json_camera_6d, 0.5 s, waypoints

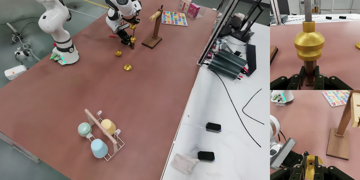R -15 -530 1150, 18 -9 98, 94 31 -14, 19. L -26 -412 1333, 65 76 -10, -70 53 -48, 25. Camera 859, 7 -59 -80
{"right": {"position": [-0.015, -0.530, 1.150], "rotation": [0.293, -0.946, -0.140, 0.940, 0.312, -0.141], "gripper": 0.019}, "left": {"position": [-0.026, -0.412, 1.333], "rotation": [0.309, -0.377, -0.873, -0.697, 0.535, -0.477], "gripper": 0.025}}

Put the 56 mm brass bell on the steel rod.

{"right": {"position": [-0.006, -0.531, 1.158], "rotation": [0.290, -0.944, -0.155, 0.938, 0.313, -0.149], "gripper": 0.000}, "left": {"position": [-0.026, -0.412, 1.333], "rotation": [0.308, -0.376, -0.874, -0.698, 0.535, -0.477], "gripper": 0.000}}
